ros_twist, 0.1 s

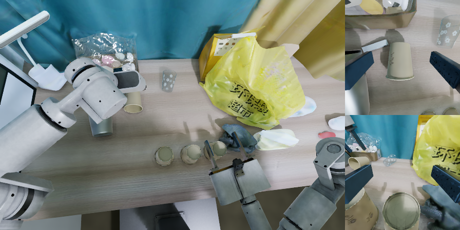R 398 -155 123, 97 21 -12, 21 -98 0, 94. L 612 147 105, 33 -16 -93, 1 -99 17, 92. Camera 312 75 704, 30 -12 -94, -10 -99 10

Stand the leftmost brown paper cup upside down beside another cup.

right_twist: {linear: {x: 0.000, y: 0.000, z: 0.000}, angular: {x: 0.00, y: 0.00, z: 0.00}}
right_gripper: {position: 0.093}
left_twist: {linear: {x: 0.013, y: -0.011, z: -0.053}, angular: {x: 0.00, y: -0.11, z: -0.01}}
left_gripper: {position: 0.086}
